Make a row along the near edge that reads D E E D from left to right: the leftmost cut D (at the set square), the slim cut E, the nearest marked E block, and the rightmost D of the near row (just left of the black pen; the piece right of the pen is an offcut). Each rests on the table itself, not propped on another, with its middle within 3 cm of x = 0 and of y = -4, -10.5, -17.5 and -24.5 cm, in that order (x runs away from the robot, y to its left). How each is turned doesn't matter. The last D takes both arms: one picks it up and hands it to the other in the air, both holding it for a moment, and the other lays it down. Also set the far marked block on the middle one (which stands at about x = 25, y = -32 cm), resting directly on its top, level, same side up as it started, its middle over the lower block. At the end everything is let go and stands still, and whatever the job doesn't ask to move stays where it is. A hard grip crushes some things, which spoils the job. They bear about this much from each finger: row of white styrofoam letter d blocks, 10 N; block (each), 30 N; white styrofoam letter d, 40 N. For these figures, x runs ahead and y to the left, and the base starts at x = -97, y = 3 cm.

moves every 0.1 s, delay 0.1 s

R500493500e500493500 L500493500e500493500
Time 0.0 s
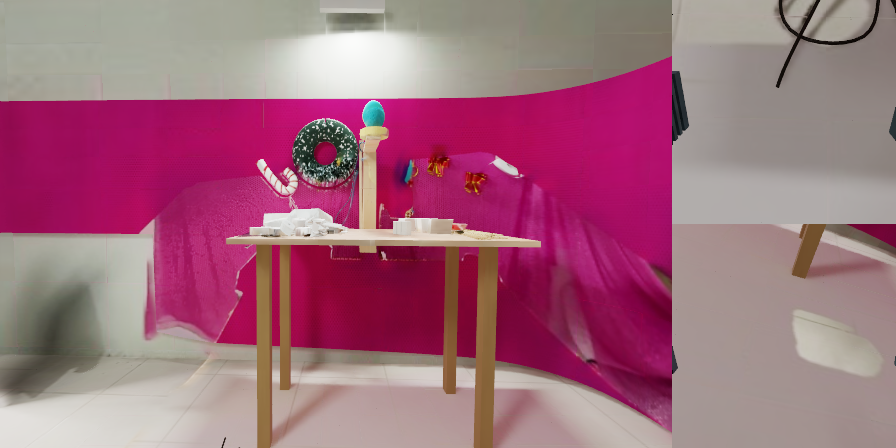C502 R603634344501533595596472509086e628652207 L401637361499583556600500501086e392651287 E500502

R499489500e500486499 L497487499e498486499
R499485500e499478496 L497484500e498481495
R498484499e499475495 L496483500e499480494
R499485500e500479498 L496483499e499481497
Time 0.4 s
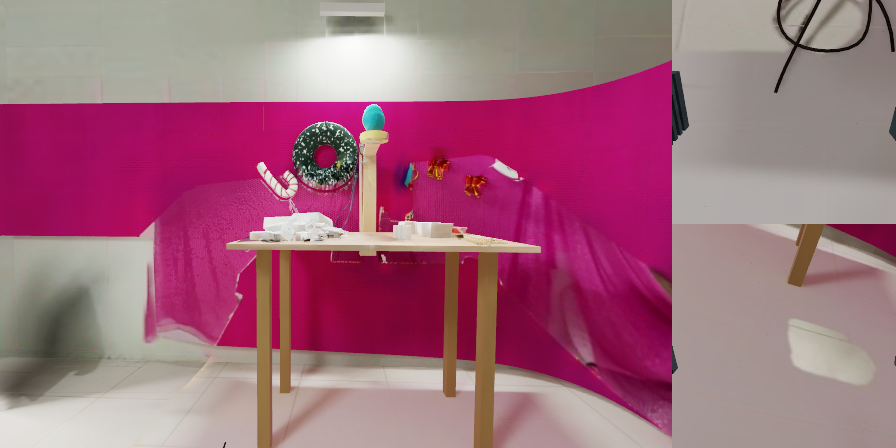C502 R605631348501532595595472509086e630651212 L403634365500582557600500501086e394650291 E500502

R499484500e500481499 L496483499e498482499
R499484500e500482500 L496483499e498482499
R499485500e501482499 L496483499e498482499
R498485500e501482499 L496484500e498482499
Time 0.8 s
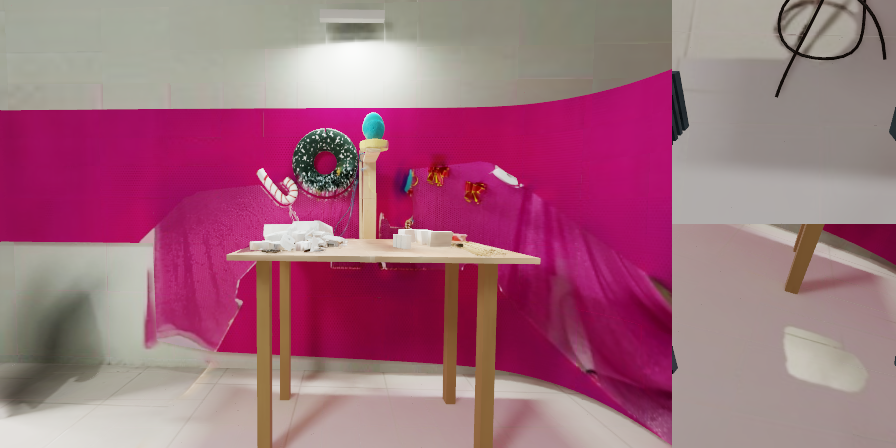C502 R601633344502532595596471507086e624653208 L399636365501582557600500499086e389651291 E500502

R498484499e500482499 L496484500e499482499
R499484499e500482499 L496483499e499482500
R499484500e501482500 L497483499e498482500
R499484500e501482500 L497483499e498482499
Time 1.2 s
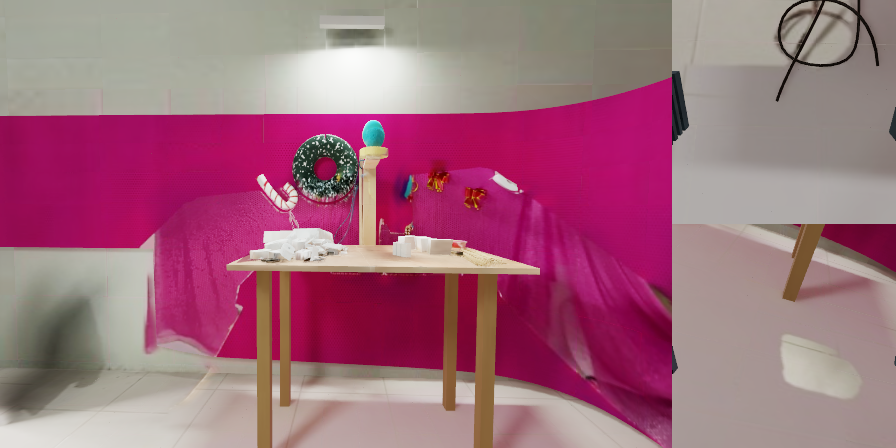C502 R600637343502532595596471507086e623656207 L399640363501582557600500499086e388655289 E500502

R499484500e500481499 L496483499e498482499
R499485500e500482499 L496483499e499482499
R498485500e500482499 L496483500e499482500
R498485499e500482499 L496484500e498482500
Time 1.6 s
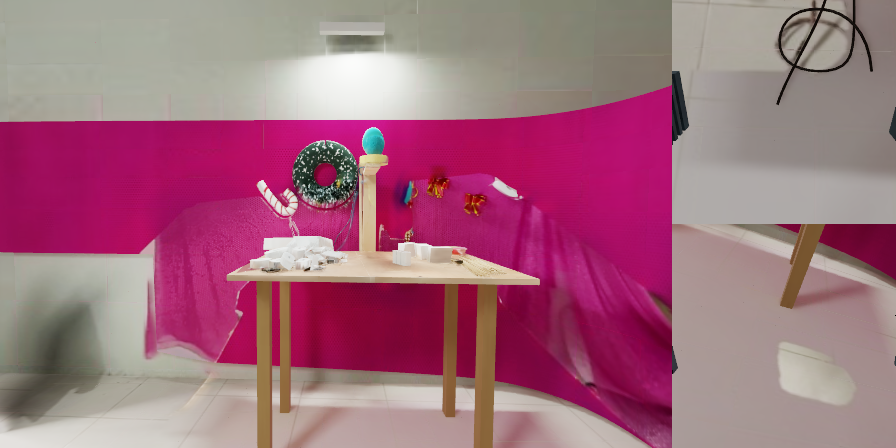C502 R600629344502532595595471508086e624649207 L399632362500582557600500500086e389648288 E500502

R499484499e501482499 L497483499e498482499
R499484500e501482500 L497483499e498482499
R498485500e500482500 L496483499e498482499
R498485500e500482499 L496484499e499482499
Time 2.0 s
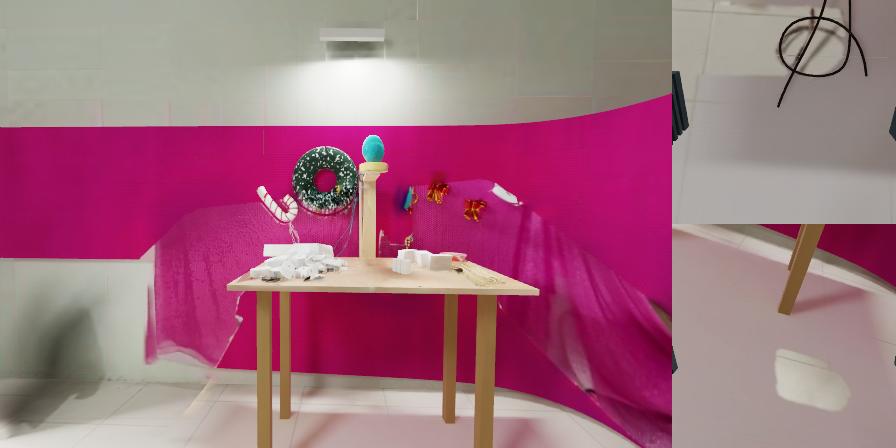C503 R604633345502532595596471508086e627653208 L402636364501582557600500499086e392651290 E500502

R499484500e500482499 L496483500e499482499
R499484500e500482499 L496483500e498482500
R499484500e501482499 L497483499e498482500
R499485499e501482499 L497483499e498482500
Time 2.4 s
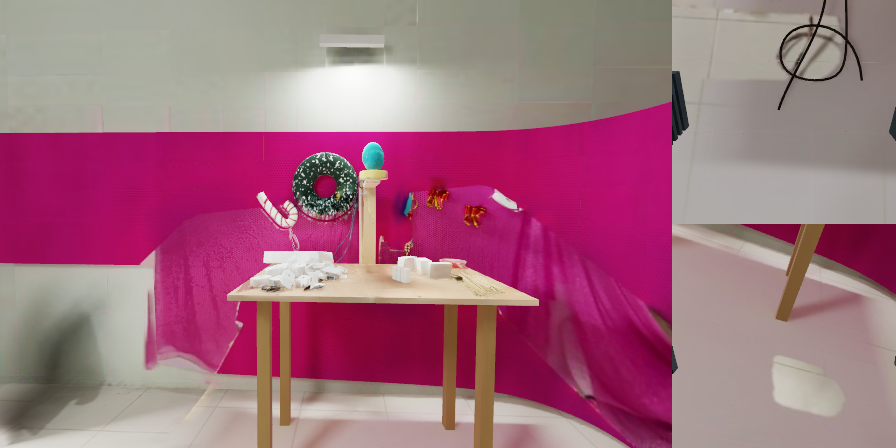C502 R602631344502532595596471507086e625651208 L400635364500582557600500499086e390650289 E500502

R499485499e500482499 L496483499e498482500
R499484500e500482499 L496483499e499482499
R499484500e500481500 L496484499e499482499
R498484500e501482499 L496484500e498482499
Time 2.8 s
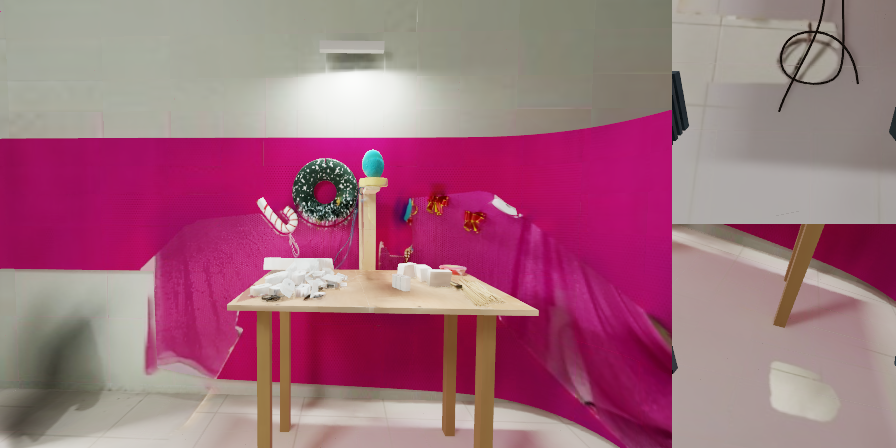C502 R599632344502532595596471507086e622652207 L398635364501582557600500499086e387650290 E500502

R498485500e501482499 L496483500e498482500
R499485500e500482499 L496483499e498482500
R499485499e500482499 L497483499e498482500
R499484499e501482499 L497483499e498482500
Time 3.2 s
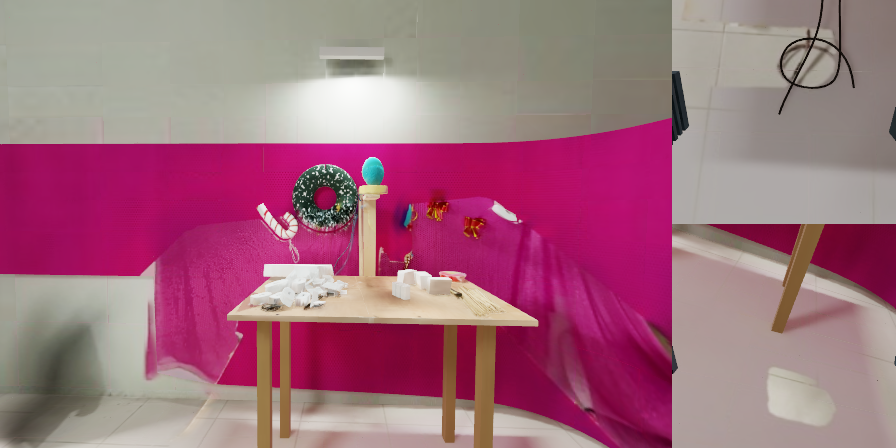C503 R603635345501532595595471508086e627655209 L401638363500582557600500500086e392654288 E500502

R498484500e500481500 L496483499e499482499
R498484500e500482500 L496483499e499482499
R499484500e500482499 L496483500e498482499
R499485500e501482499 L496483500e498482499
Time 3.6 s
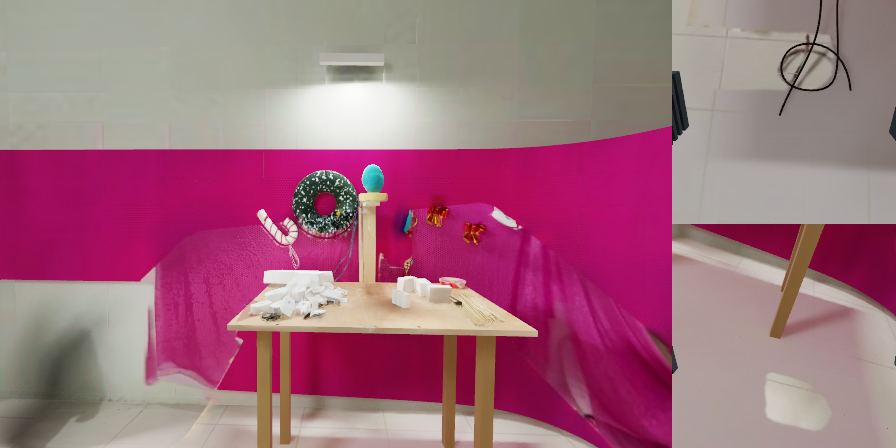C503 R600631345501532595595471509086e625650209 L398634362499582557600500501086e389649287 E500502

R499485500e501482499 L496484499e498482499
R499484500e500482499 L496484499e498482499
R499484499e500482499 L496483499e499482500
R499485499e501482499 L497483499e499482500
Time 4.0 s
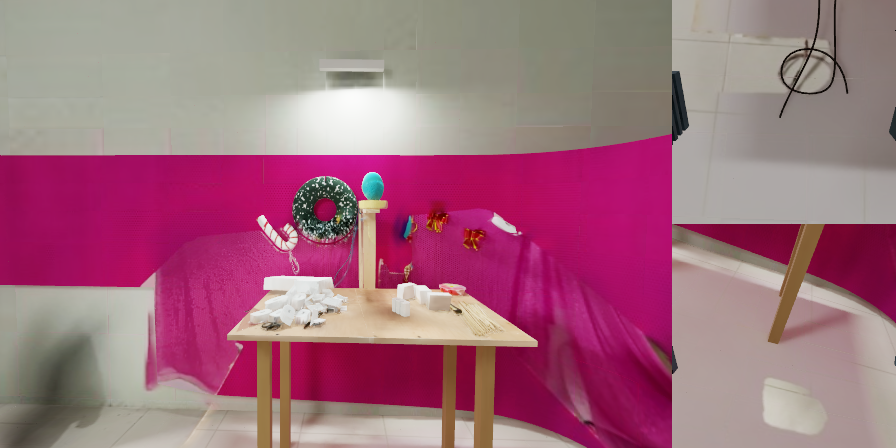C502 R599635345501532595595471508086e624654208 L397638362500582557600500500086e388653288 E500502

R498485500e500482500 L497483500e498482500
R498484500e500482500 L496483500e498482499
R499484500e500481500 L496483499e498482499
R499484500e500482499 L496483499e498482499
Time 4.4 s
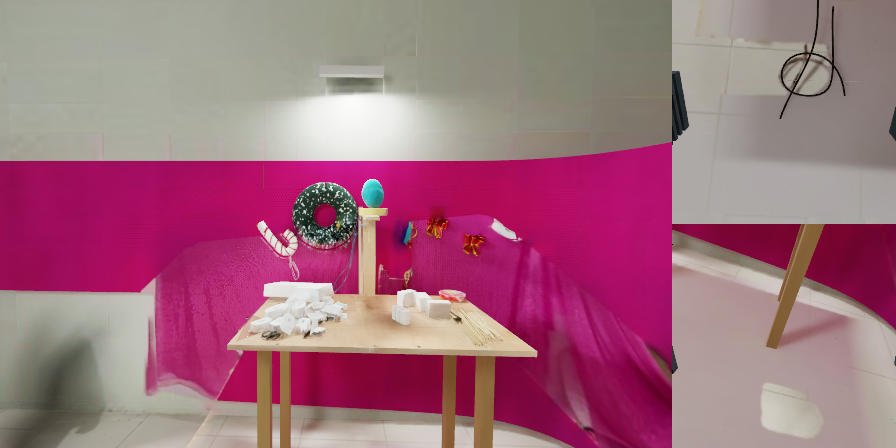C503 R602634345502532595596471508086e626654208 L400637364500582557600500500086e390653290 E500502

R499484500e500482499 L496484499e498482499
R499485500e501482499 L497483499e499482500
R498485499e501482499 L497483500e499482500
R498484499e500482499 L496483500e498482500
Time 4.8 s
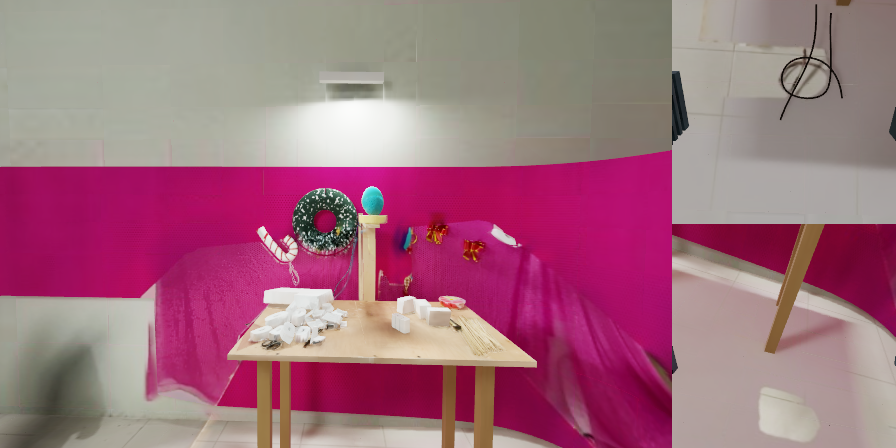C503 R603631344502532595595471508086e627650208 L401634363500582557600500500086e391649289 E500502

R499484500e500482500 L496483499e498482499
R499484500e501482500 L496484499e498482499
R499485500e500482499 L496483500e499482499
R499485500e500482499 L496483499e499482500
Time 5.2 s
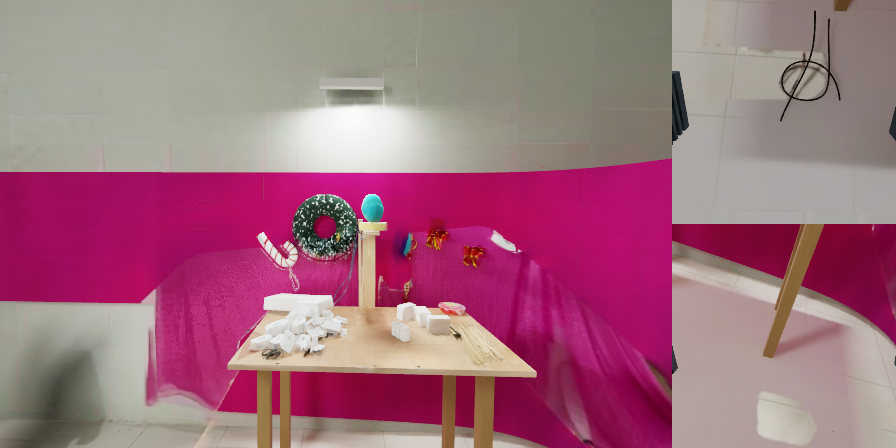C502 R605630340502532595595471508086e629650204 L403634359500582557600500500086e394649284 E500502

R499484500e501482499 L497483499e498482500
R499484500e501482499 L497483499e498482499
R499485500e500481499 L496483500e498482500
R498485499e500482499 L496483500e498482500
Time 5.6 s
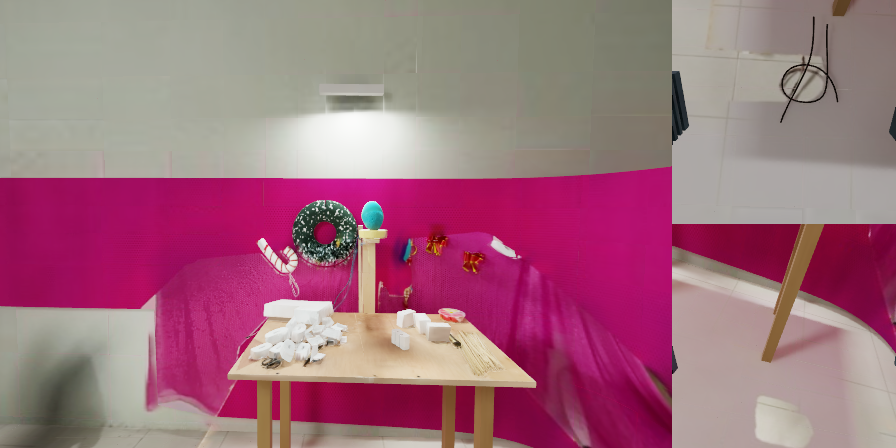C503 R603635345502532595595471508086e626655209 L401638364500582557600500500086e391653290 E500502

R498490499e500488499 L496489499e499488500
R499497500e501495500 L496496499e499495499
Re501498499 L497501499e498499498
R499502500e500498498 L497501499e498499498
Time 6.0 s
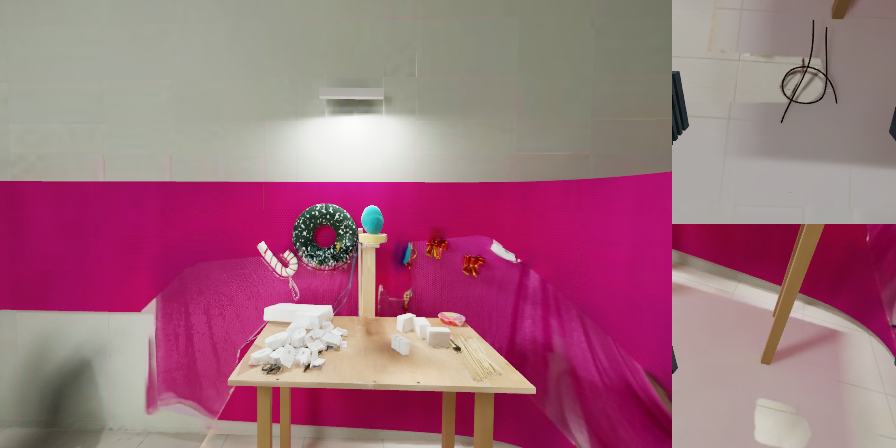C502 R601634345502532595596471508086e625653208 L400637364500583556600500500086e390652290 E500502

R499502500e500498498 L496501500e499499498
R498502500e500498498 L498500500e499499498
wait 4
R500493500e500492499 L500493500e500493500
R500486500e500485499 L499486500e500486500
R500482499e500482499 L500482500e499482500
R500482500e500482500 L500482500e499482500
R500482500e500482500 L500482500e500482500
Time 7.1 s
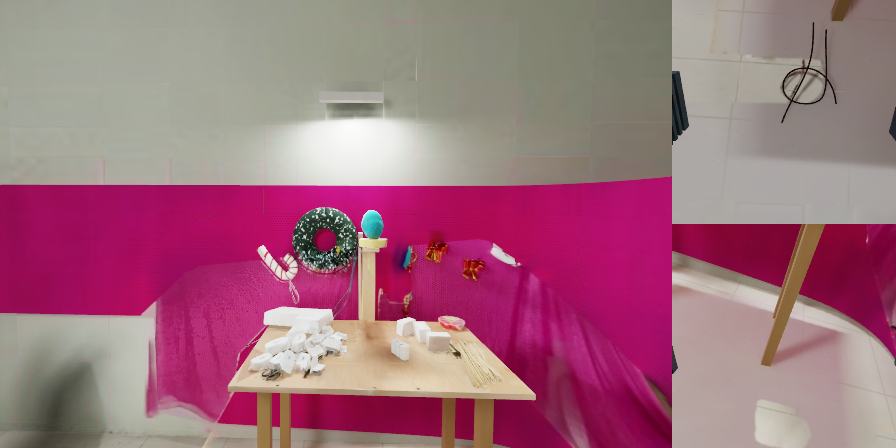C502 R601635342502532595596472508086e624655205 L399638362500583556600500499086e389653288 E500502

R500482500e500482500 L500482500e500482500
R500482500e500482500 L500482500e500482500
R500483500e500482500 L500482500e500482500
R500482500e500482500 L500482500e500482500
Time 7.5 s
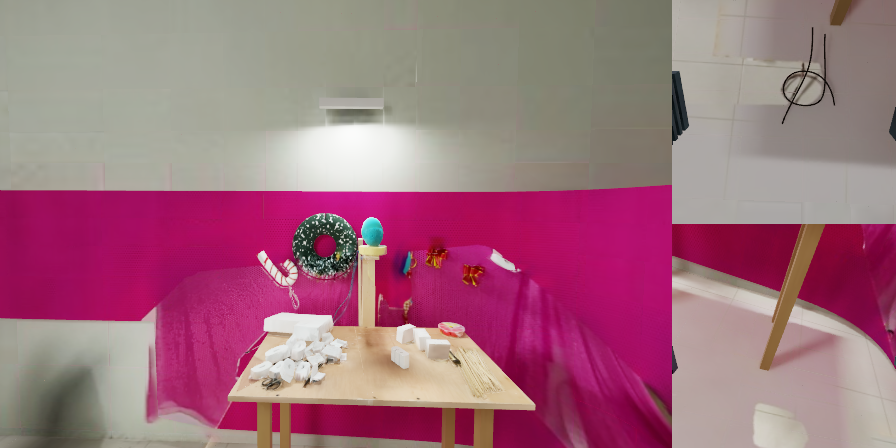C503 R604633342503532595596472507086e626652205 L402636363500583556600500499086e391651289 E500502

R500482500e500482500 L500482500e500482500
R500482500e500482500 L500482500e500482500
R500483500e500482500 L500482500e500482500
R500483500e500482500 L500482500e500482500
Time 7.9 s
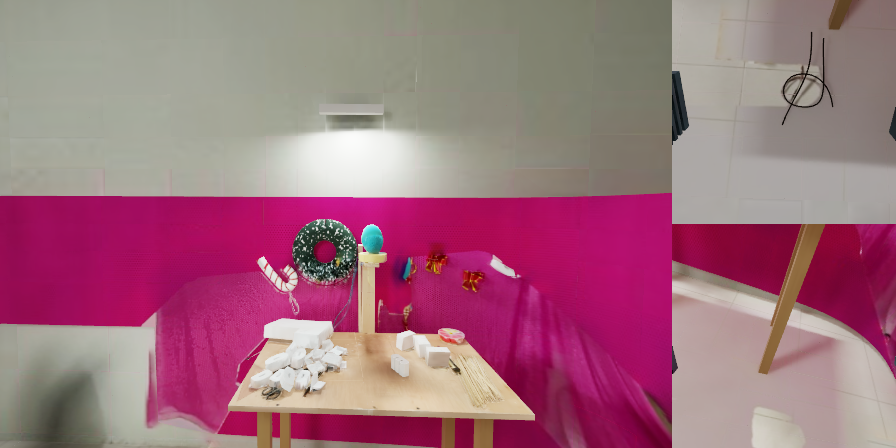C502 R602633345502532595596472508086e625652209 L400636365500583556600500500086e390651291 E500502

R500482500e500482500 L500483500e500482500
R500482500e500482500 L500482500e500482500
R500482500e500482500 L500482500e500482500
R500482500e500482500 L500482500e500482500
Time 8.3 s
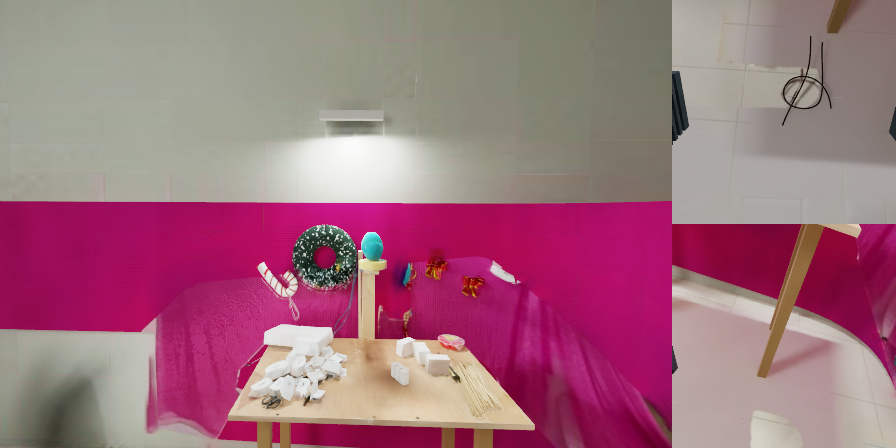C502 R601630343502532595596472508086e625649206 L399632362500583556600500500086e389648288 E500502

R500482500e500482500 L500482500e500482500
R500482500e500482500 L500482500e500482500
R500482500e500482500 L500482500e500482500
R500482500e500482500 L500482500e500482500
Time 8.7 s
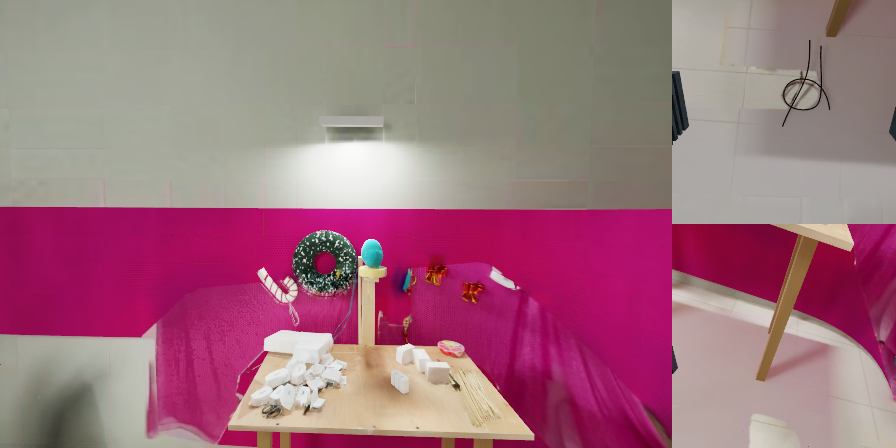C502 R601633343502532595596472508086e624652207 L399636363500583556600500499086e389651289 E500502

R500482500e500482500 L500482500e500482500
R500482500e500482500 L500482500e500482500
R500483500e500482500 L500482500e500482500
R500484500e500484500 L500484500e500484500
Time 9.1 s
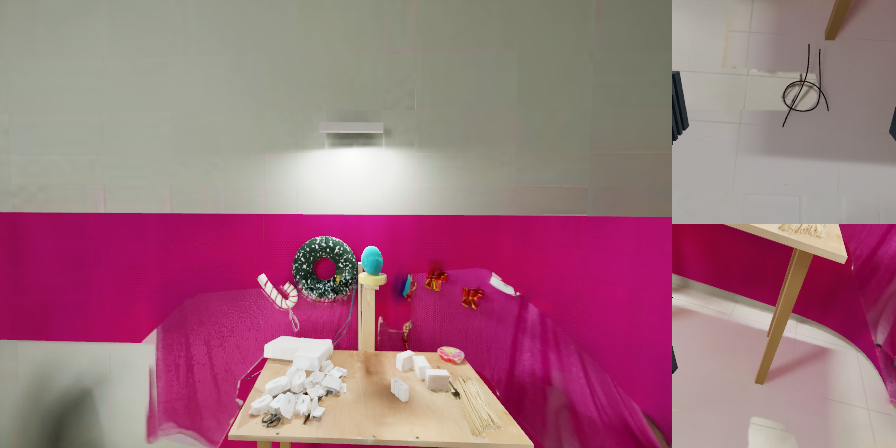C502 R604632344502532595596472507086e627652208 L402635364500583556600500499086e392651290 E500502

R500490500e500491500 L500491500e500491500
R500497500e500497500 L500497500e500497500
Re500499500 Le500500500
Re500500500 Le500500500
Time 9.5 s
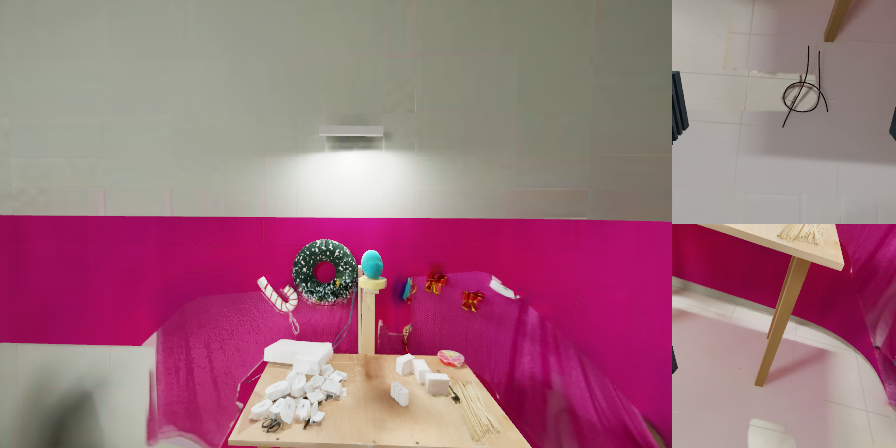C502 R602633344501532595596472508086e626653208 L400636362500583556600500500086e391651288 E500505

Re500500500 Le500500500
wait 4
E500717
E500717
E500675
E500605
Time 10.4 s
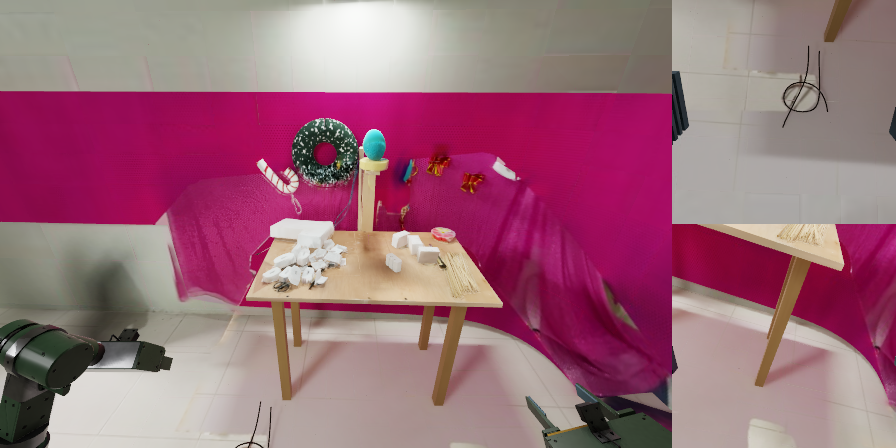C524 R604627338502532595596472508086e627646202 L402630357500583556600500500086e392645283 E500527

E500533
hold
hold
hold
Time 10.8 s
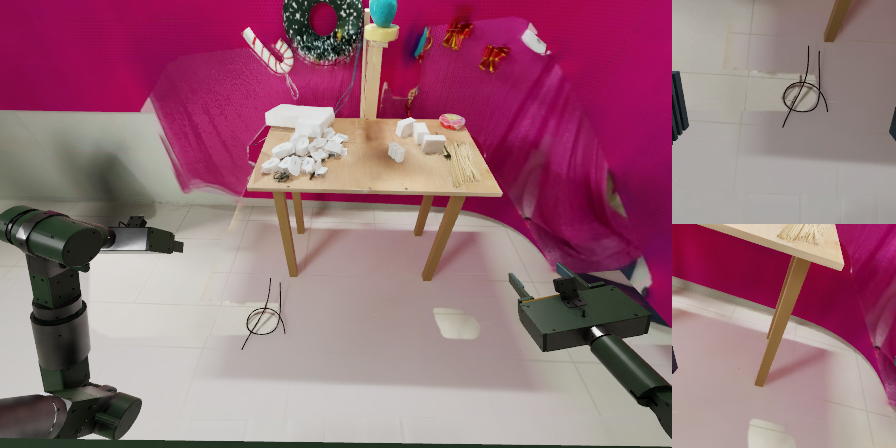C546 R601623338502532595596472508086e625642202 L400626357500583556600500500086e390641284 E500546

B505499500
B510499500
B515498501
B518498501
B519497500
B519497500
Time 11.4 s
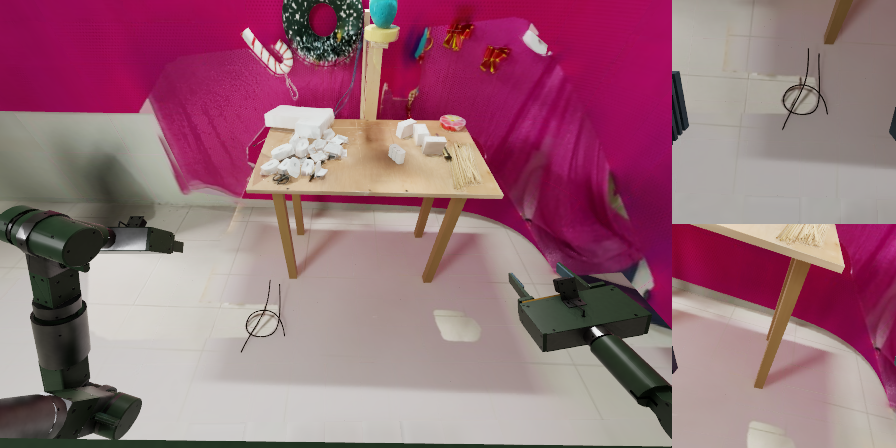C545 R604622337502532595596472508086e627641200 L402625356500583556600500500086e392640282 E500546

B519497500
B518497500
B518497500
B518497500
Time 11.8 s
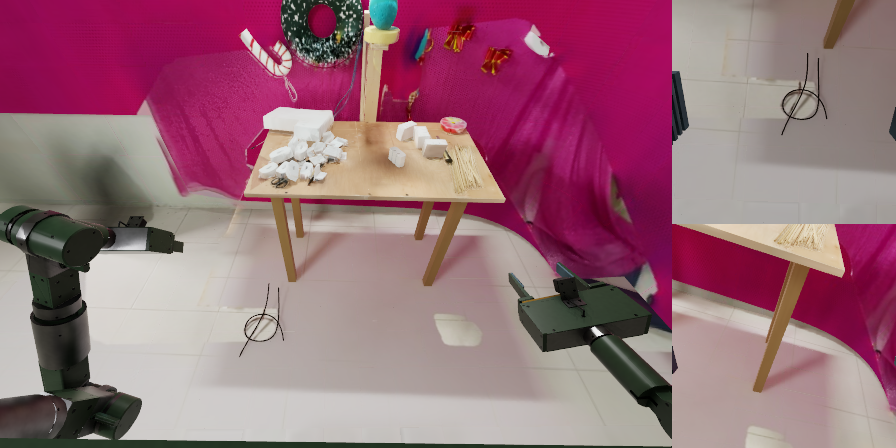C546 R603625338501532595596472508086e628645201 L401628356500583556600500500086e392643282 E500546

B519497500
B519497500
B519497500
B519497500
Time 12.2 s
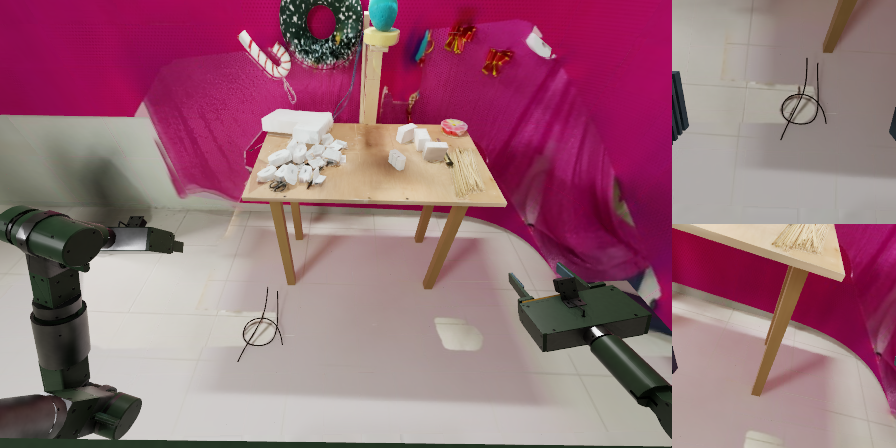C546 R602625337502532595596472508086e625645201 L400628357500583556600500500086e390644283 E500546

B519497500
B519497500
B519497500
B519498500
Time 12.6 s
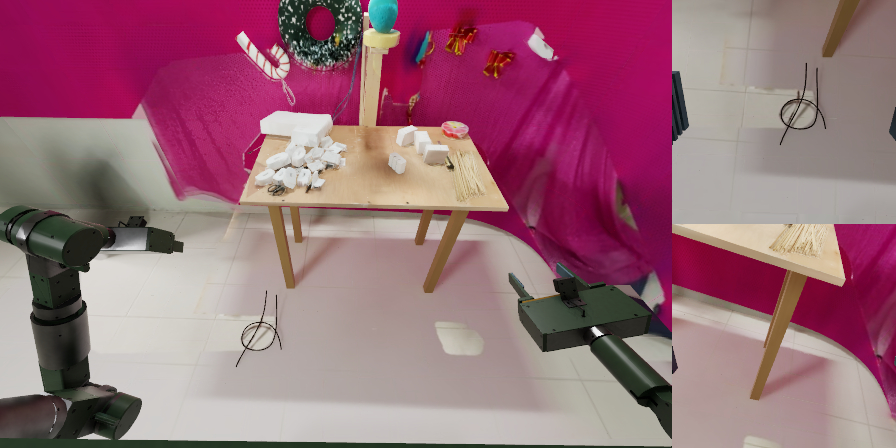C545 R599625340502532595596472508086e623644203 L398628359500583556600500500086e388643286 E500546

B519498500
B519497500
B519497500
B519497501
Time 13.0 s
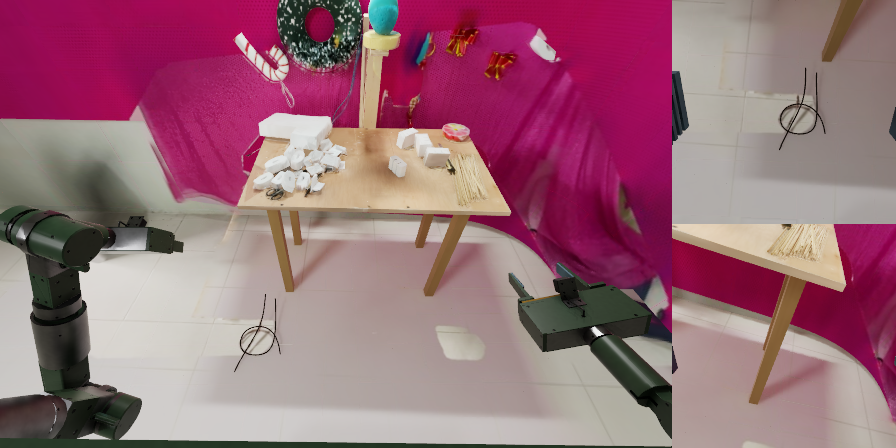C546 R602624336502532595596472508086e625643200 L400627356500583556600500500086e390642282 E500546

B519497501
B519497500
B519497500
B519497500
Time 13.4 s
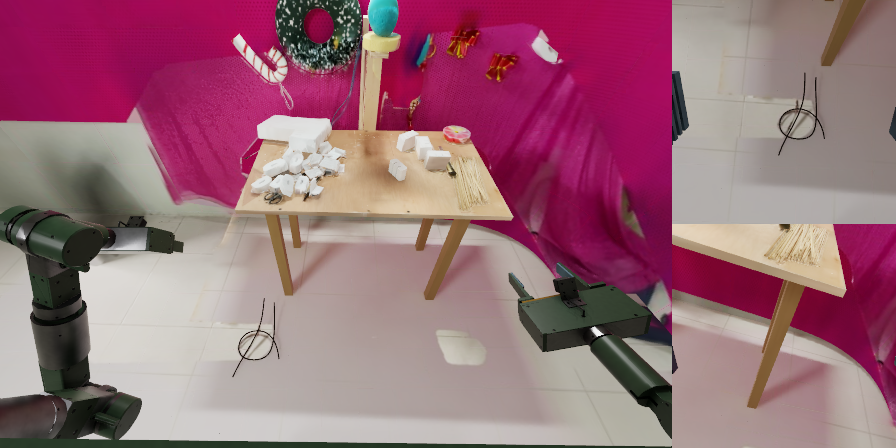C546 R603622336502532595596472508086e626641200 L401625356500583556600500499086e391640282 E500546

B519497500
B518497500
B518497500
B518497500
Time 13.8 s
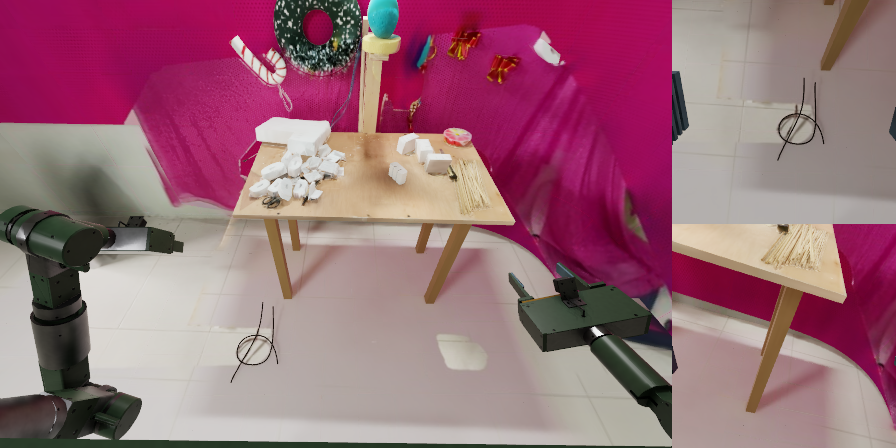C546 R603623337502532595596472508086e626643201 L402626357500583556600500499086e391641283 E500546

B519497500
B519497500
B519497500
B519497500
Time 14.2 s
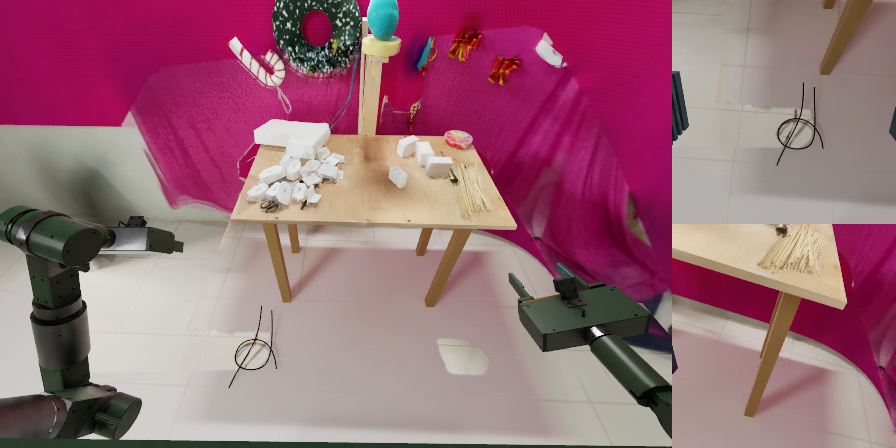C545 R607622340502532595596472508086e630641204 L405625360500583556600500500086e395640286 E500546

B519497500
B519497500
B519498500
B519498500
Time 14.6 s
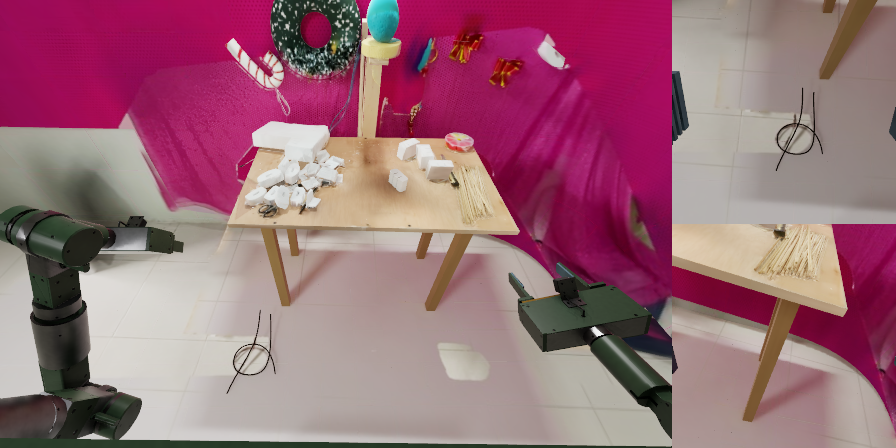C546 R600622332503532595596472506086e621642195 L398625355501583556600500498086e387640281 E500546

B519498500
B519497500
B519497501
B519497500
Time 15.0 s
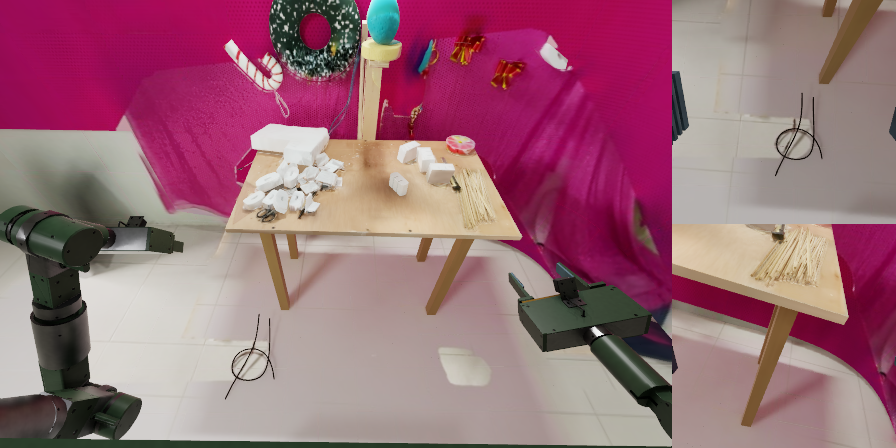C545 R602623337502532595596472508086e625643200 L400626356500583556600500500086e390641282 E500546

B519497500
B519497500
B519497500
B519497500
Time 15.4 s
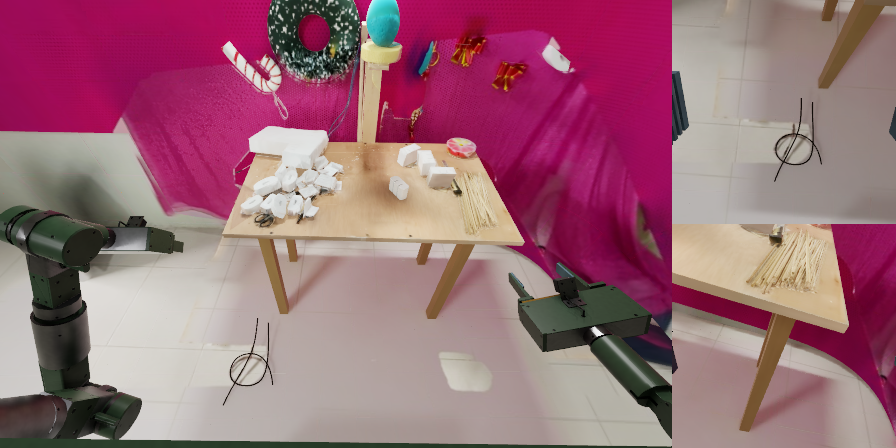C546 R605628335502532595596472507086e627647198 L403631356500583556600500499086e393646282 E500546

B518497500
B518497500
B518497500
B519497500
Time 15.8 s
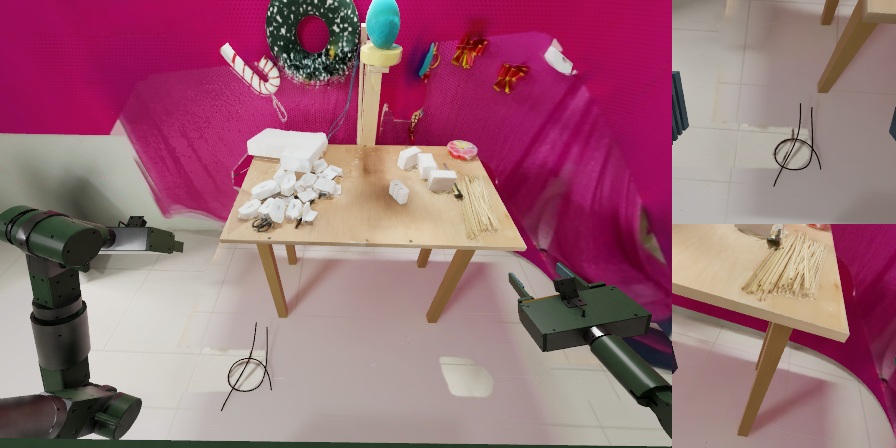C546 R603625339502532595596472508086e627645203 L402628358500583556600500500086e392643284 E500546

B519497500
B519497500
B519497500
B519497500
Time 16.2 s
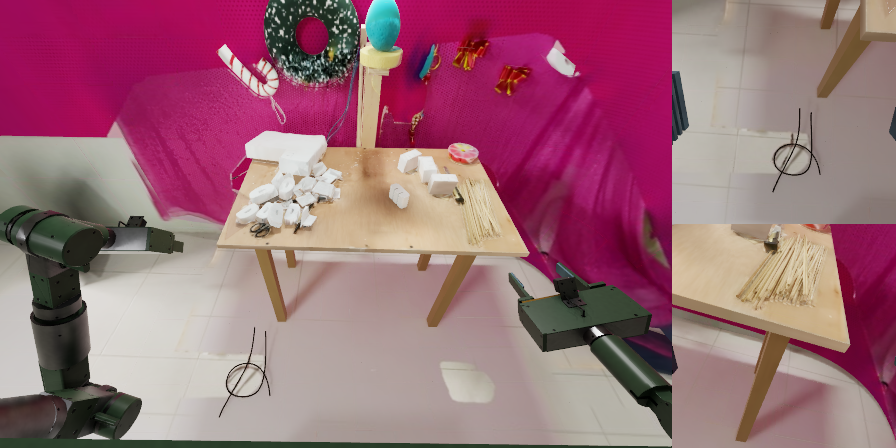C546 R597628335502532595596472508086e621648199 L396631354500583556600500500086e386646281 E500546

B519497500
B519497500
B519497501
B519497500
